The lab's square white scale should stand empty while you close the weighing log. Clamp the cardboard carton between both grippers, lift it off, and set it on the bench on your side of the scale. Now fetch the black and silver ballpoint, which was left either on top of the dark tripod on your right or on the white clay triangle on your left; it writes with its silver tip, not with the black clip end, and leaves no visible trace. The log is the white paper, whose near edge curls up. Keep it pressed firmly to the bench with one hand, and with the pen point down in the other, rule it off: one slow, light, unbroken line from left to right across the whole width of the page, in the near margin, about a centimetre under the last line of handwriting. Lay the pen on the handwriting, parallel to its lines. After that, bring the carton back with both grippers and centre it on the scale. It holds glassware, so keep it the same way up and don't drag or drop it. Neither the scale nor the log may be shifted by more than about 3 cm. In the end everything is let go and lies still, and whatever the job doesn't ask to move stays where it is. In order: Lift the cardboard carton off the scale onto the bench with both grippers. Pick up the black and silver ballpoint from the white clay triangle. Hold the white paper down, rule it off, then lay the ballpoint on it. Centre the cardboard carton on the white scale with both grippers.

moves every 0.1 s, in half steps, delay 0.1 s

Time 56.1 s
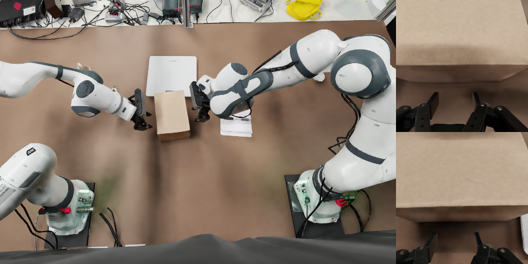C568 R496750374453588492484501599061e602617342 L445750366547588507515500401060e320635337

R446486503 L553486519
R449490505 L549488521
R457492508 L540492519
R465496511 L531496518
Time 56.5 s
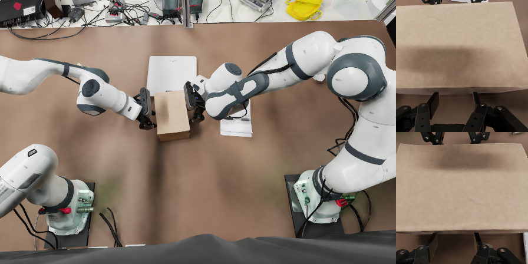C568 R491748372453588492484501599061e599617341 L452748366547588508515501401060e324635340

R457494508 L539494518
R446492506 L547492520
R445484507 L550484519
R444474506 L552476520
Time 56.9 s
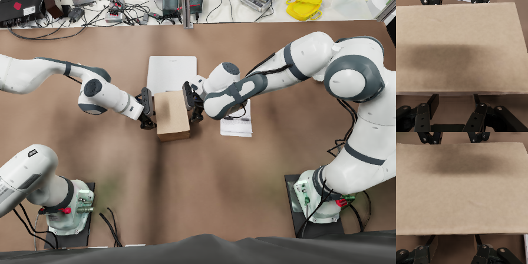C568 R490749372455589492485501599061e598617340 L452748366546588508516501401060e325634340

R444454506 L552456520
R443432503 L552436520
R443412503504500505500 L552414520
R443392500505500506500 L550398519500504493500
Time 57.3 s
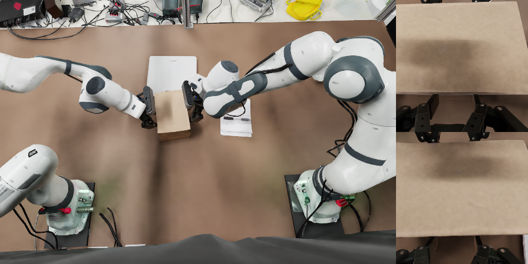C568 R490748373456589491484502599061e598616339 L453746367543590507517500402060e325633340

R438380517504500508500 L546390536501504491500
R435378532504500508500 L542390551501504488500e486494485
R431398568501500508500 L540412588501504488500
R427422603501502508500 L538434621499504487500
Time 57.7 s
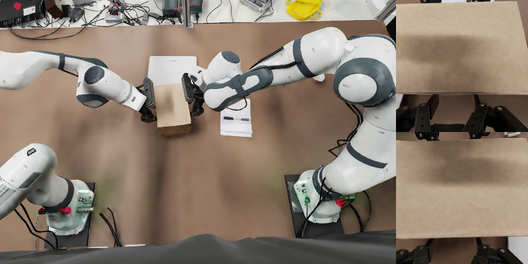C568 R491738377458590492484501599061e600612336 L453736371541591508517501402060e324630336

R427446630500502510500 L538452649499504487500
R428468643500500510500 L539462660499504487500
R428488646497500510500 L541474661496504485500
R428500646496498509500 L542482659493504485500
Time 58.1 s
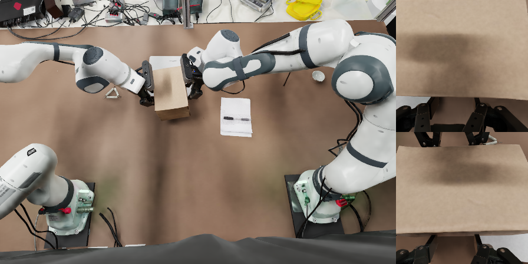C568 R490729395457590495486499599061e601614338 L451731390540591511517504402060e325631337

R428504646496496509500 L541486658492504484500
R427502647499494509500 L542490657491504486500
R426498646500494510500 L540492655489504485500e541592569
R424494645500494510500 L540496653489504485500
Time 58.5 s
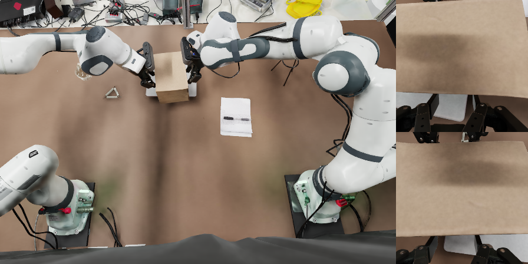C568 R489730417457590494487501599061e599625348 L450729412540591512517505402060e328638344

R424506628500494510500 L540512635491504486500
R423518610502494511500 L538530617489504487500
R423540568503494510500 L539554575489504487500
R425554532503494510500 L541572539488504486500
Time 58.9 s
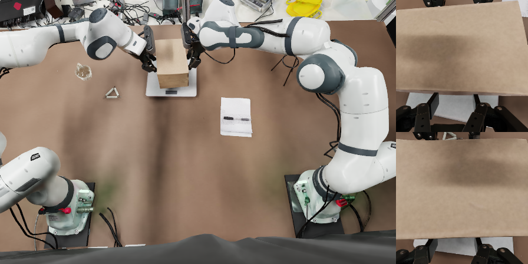C568 R489732437457590493488502599061e596640356 L450729432541590513517506402060e333644350

R429548505503492510500 L538574513488504486500
R435534495503492510500 L534568498488504486500
R440516494504494508500 L532556496491504486500
R446506496506494509500 L528548498493502485500
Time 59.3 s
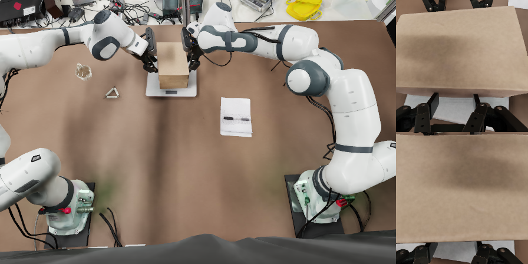C568 R488742440457590491487503599061e593650359 L450737435541591510517503401060e335649353

R458504497506496509500 L520542500495504486500
R470508498506496509500 L511540498495504486500
R488506499504496508500 L495534494495504489500
R506504499504496508500 L480528490495504489500
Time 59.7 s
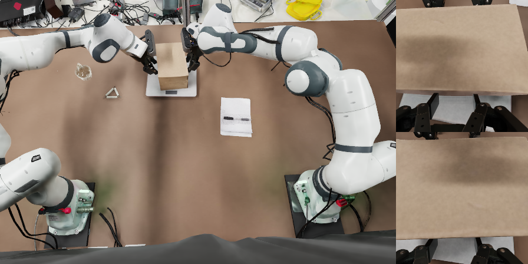C568 R488743441456590492487502599061e593651360 L449740435542590510517503401060e335650353

R513502499502496507500 L475524487495504489500
R518498496501496506500 L473522483494504491500
R511494491501494506500 L479526477493506492500
R502490487501494506500 L489526477493506492500
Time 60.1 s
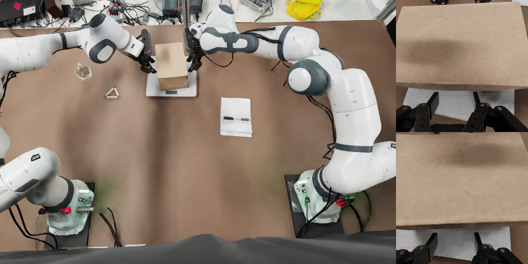C568 R490745443455589493487501599061e594650360 L445740437543589511518503402060e332651352

R495488484502494504500 L498526476493506492500e483526500
R490488483 L502528477493506492500e487526501
R490490483 L502528477492508494500
R490490483 L498530476494508495500
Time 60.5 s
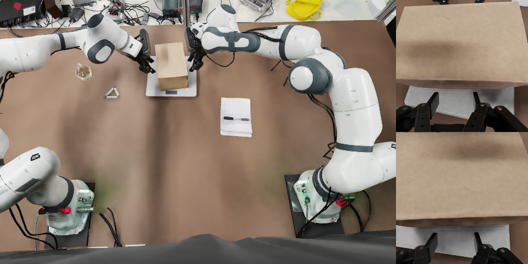C568 R491745443455589493486500599061e595650361 L445739437544589511518503402060e331651352

R492492487 L498528479492506497500
R495494489 L497522483494504495500
R498498496 L500512490495502496500
L501502496
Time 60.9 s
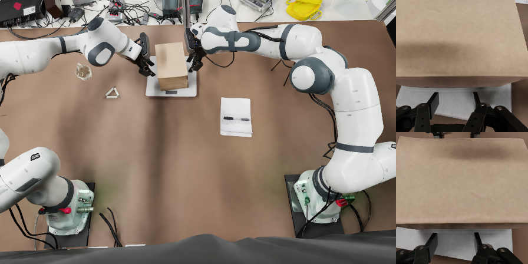C568 R490743441453588493484500599061e596648360 L445743434546588508515501401060e330653352

R500504503
R501504506 L502492501
R501504506 L500492503
L499494502
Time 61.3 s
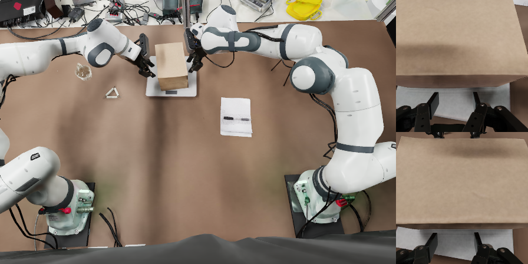C568 R490743440454588493484500599061e596647360 L445743434547588507515500401060e329655352

L496498502
R496498502 L494500501
R496498502 L494500501
R498498503 L494500501
L496500502
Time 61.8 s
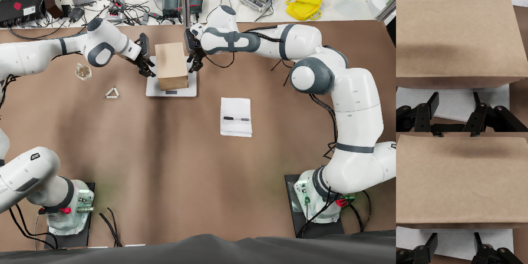C568 R490744440454589493484500599061e595647360 L445743433547588507515500401060e329655352

R498498503 L496500502
hold
hold
hold
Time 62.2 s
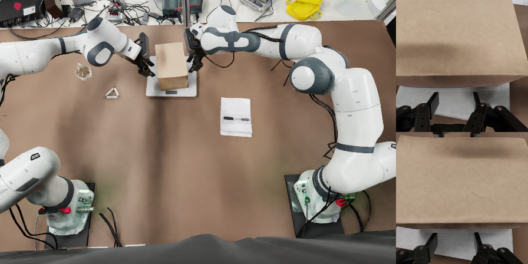C568 R490744441454588493484499599061e595647360 L444742434547588507515500401060e329654352

hold
L503504500
hold
hold
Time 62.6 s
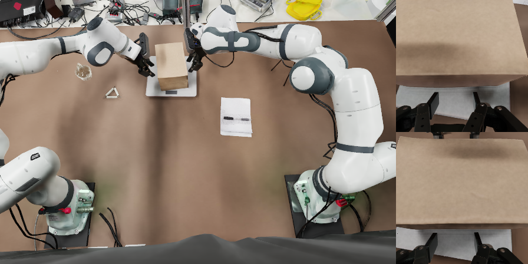C568 R490743441454588493484499599061e595647360 L444743434546588507515500401060e329654352

hold
hold
hold
hold
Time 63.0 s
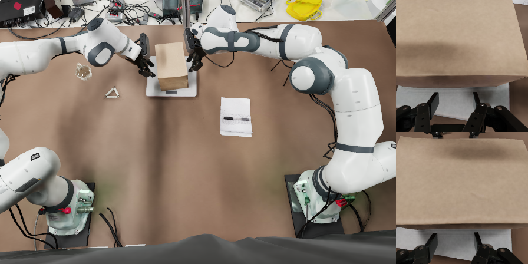C568 R490743441454588493484499599061e595647360 L445743433546588507515500401060e329654352

R509500501 L490496503
R518496503 L480494500
R542484506 L456482495
R566470508 L433470491
R586434508 L416436483
R599404500 L409406476
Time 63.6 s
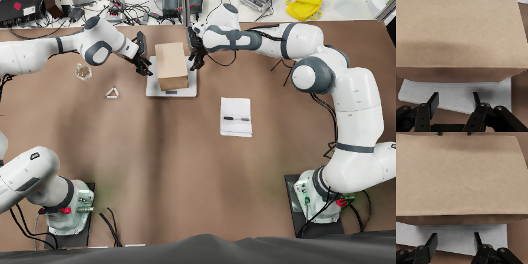C568 R494742444453588494486499599061e597646360 L440741435546589508517500401060e327652350

R590390489 L420394471
R576388477 L434394472
R555414468 L454420474
R540444465 L471444479502506501500
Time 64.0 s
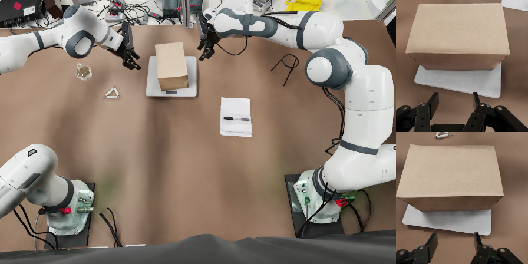C568 R505727448453588494486499599061e604637359 L429727433546588508518499402060e319646342

R526476467 L485470484
R518496469 L491484489
R514504473 L491490491
R515502476 L492490494
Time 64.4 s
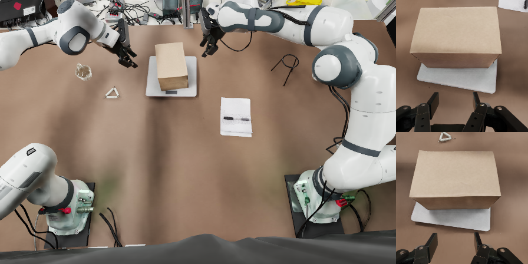C568 R507722446454588494486499599061e606632357 L427723432545589508517500402060e318643340

R513498479 L491488496
R513496482 L495490496
R513498482 L500494497
R511500485
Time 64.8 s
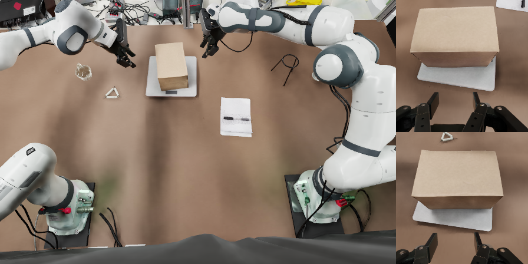C568 R508722445453588493485500599061e607632357 L425722431545589508516500401060e317643339

R507504488 L506500499
R501506491 L506502502
R498506496 L506500502
R497504500 L505500504
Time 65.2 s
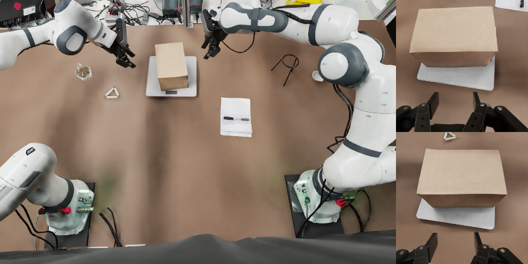C568 R509722443454588493484500599061e608630356 L425722431545589508515501401060e316643338

R496500505 L505500504
R498500506 L503500502
R498498506 L502500504
R498498506 L501500506
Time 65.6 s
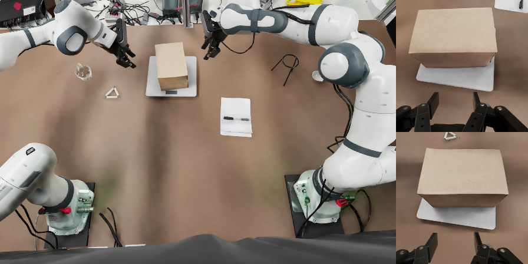C568 R509722443454588493484500599061e608630356 L426722430546588507515500401060e316643338

R498498506 L499500504
R498498506 L499500504
R498498506 L498500506
R498500506 L498500506
R496500505 L499500504
R498502503
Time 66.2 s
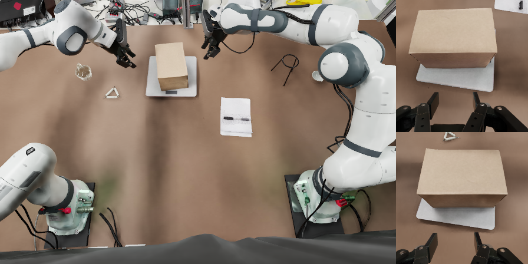C568 R509722443454588493484499599061e608630356 L426722431547588507515500401060e316644339

hold
R499504502
R497504500
R497504500
R497504500
R497504500
R497504500
R499504502
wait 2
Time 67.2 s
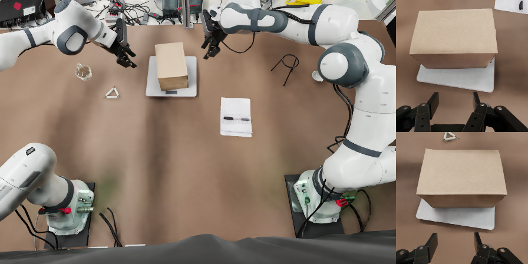C568 R509722444454588493484500599061e608630356 L426721431547588507515500401060e316644339

hold
hold
hold
hold
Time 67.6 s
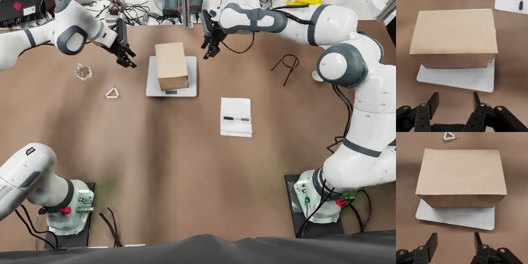C568 R509722444454588493484500599061e608630356 L426721431547588507515500401060e316644339

done
